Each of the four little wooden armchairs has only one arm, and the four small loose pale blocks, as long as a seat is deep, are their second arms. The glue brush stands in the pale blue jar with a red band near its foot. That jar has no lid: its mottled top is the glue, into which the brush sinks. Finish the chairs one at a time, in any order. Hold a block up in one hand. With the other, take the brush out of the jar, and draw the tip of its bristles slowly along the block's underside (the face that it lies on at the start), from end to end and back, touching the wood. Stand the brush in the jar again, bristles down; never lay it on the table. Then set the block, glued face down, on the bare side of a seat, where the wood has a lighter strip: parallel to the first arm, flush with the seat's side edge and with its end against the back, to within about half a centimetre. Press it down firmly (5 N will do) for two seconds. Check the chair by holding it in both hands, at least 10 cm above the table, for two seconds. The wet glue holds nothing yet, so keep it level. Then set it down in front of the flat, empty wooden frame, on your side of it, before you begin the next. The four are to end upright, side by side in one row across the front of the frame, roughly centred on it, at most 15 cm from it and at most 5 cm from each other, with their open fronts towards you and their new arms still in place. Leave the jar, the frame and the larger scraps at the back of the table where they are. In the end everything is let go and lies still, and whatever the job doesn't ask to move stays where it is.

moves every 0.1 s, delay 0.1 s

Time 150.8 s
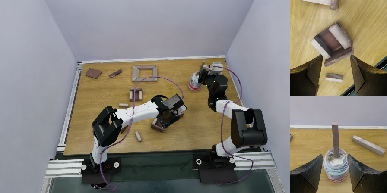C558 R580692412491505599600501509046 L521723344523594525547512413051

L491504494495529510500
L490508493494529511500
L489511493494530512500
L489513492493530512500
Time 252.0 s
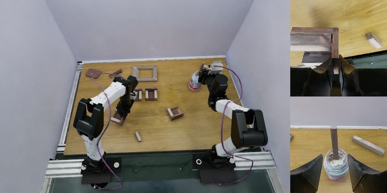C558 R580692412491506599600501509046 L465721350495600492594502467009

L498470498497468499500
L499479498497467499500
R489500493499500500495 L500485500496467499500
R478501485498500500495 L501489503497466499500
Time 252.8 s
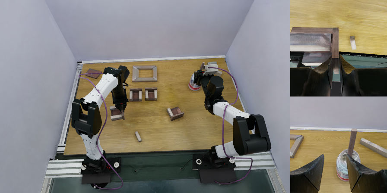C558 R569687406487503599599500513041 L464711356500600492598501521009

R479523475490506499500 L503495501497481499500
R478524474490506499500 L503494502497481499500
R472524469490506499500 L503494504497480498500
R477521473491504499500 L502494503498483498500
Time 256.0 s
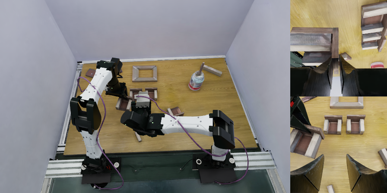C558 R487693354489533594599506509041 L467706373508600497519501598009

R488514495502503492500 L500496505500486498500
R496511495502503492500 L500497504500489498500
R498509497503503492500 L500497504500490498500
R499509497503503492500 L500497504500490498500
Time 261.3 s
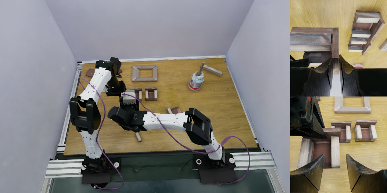C558 R475700365496529596600501504040 L467705376510599498495502600009

R498514503496496499500
R497512501497496499500
R497511500497496499500
R498511500497496499500
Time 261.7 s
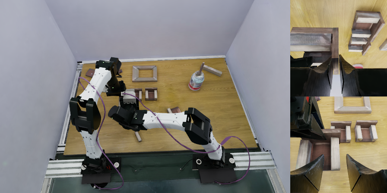C558 R475701366496530595600501504040 L467705376510599498495502600009

R498512500497496499500
R498512500497496499500
R498512500497497499500
R498511500496497499500
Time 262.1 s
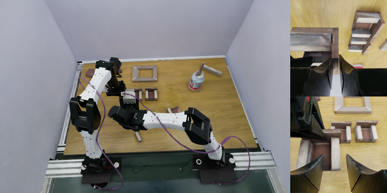C558 R475701366495529595600501505040 L467705376510599498495502600009

R498511500496497499500
R498510500496497499500
R498509500497497500500
R498508500497497500500
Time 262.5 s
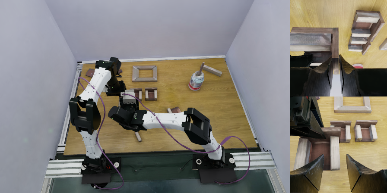C558 R475702366496530595600499505040 L467705376510599499495502600009

R498507500497497501500
R498507500497497501500
R498507500497497501500
R498507500497497501500
R498507500497497501500
R498507501497497500500
R499505501498498500500
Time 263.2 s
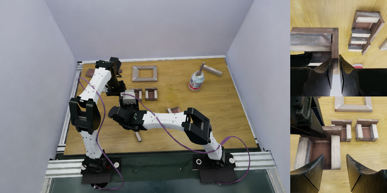C558 R474703365495531595600500506040 L467705376510599499495502600009

R499502501
hold
hold
hold
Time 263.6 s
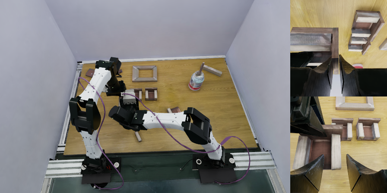C558 R474704366494532594600500507040 L467705376510599499495502600009

R500500500500499500495
R500500500500499500495
R501500500500499500490
R501498500500500500490
R501498500500500500490
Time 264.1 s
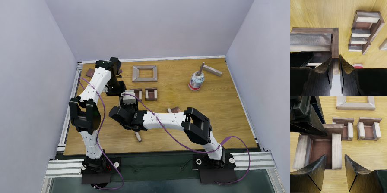C558 R474705366493532594600501507032 L467705376510599499495502600009

R501498500500500499490
R502498500500500499490
R501498500500500500490
R500497499500500500490
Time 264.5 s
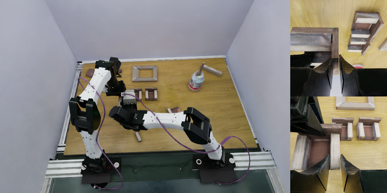C558 R474705366493532594600500507018 L466705376509600499494502600009

R500497499500500500492 L502500499
R500497499500500500495
R500497499500500500495
R500497499500500500505
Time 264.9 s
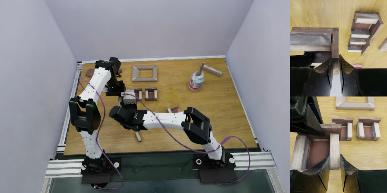C558 R474705366493532594600500507017 L466705376509600499494502600009

R500497499
R500497499
R500498499
R500498499
R500498499
R500498499
R500498499
R500497499
R500498499
R500498500
R499498499
R499498499
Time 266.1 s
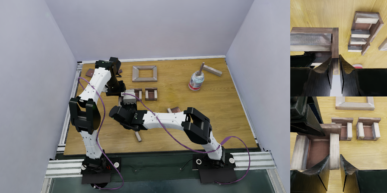C558 R474705366494533594600500507017 L466705376509600499494502600009

R500498500
R499498500
R499498500
R499498500
R499498500
R499498500
R499498499
R499498500
R499498500
R499498500
R499498500
R499498500
R499498500
R499498500
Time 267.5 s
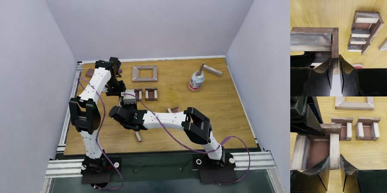C558 R474705366494533594600499507017 L466705376510600499494502600009

R499498500
hold
R499498500
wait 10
R499499500500499501518
R499499500500499501518
R499499500500500501515
hold
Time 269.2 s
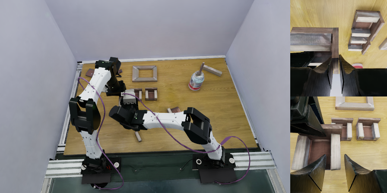C558 R474705366494532594600499507033 L467705376511599499494502600009

L498501500
L498501500
L498501500
R501496485
R502490472
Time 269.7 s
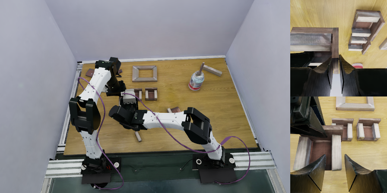C558 R474704366493532594600500507034 L467705376511599498494502600009

R503489471 L498500500
R506483464
R514477463501503501500
R515475470501504502500
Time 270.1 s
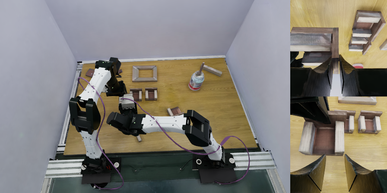C558 R473705357491535593600499510034 L467705375511599498495503600009

R530476481498508505500
R545481493495512506500
R553486500494514506500
R558491503491515506500 L498501504
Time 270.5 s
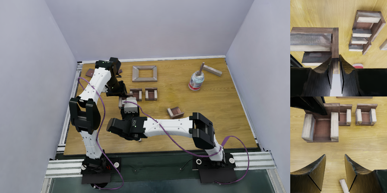C558 R478699349493538592600505506034 L467705375511599498495503600009

R561500502489515505500 L497502506
R560507500487513504500 L496502507
R560510499485514505518 L493505513501501500500
R559511498483515507518 L489507520
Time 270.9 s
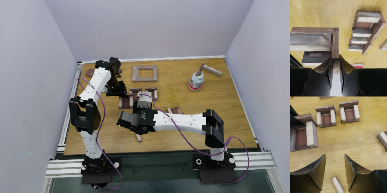C558 R492695351502546589599513492036 L467705375511599498495503600009

R545510498486513505513 L489507520
R543513498485513505500 L487513527500502501500
R541516497483514506500 L486519530499503501500
R544519498480516507500 L483523534499504501500
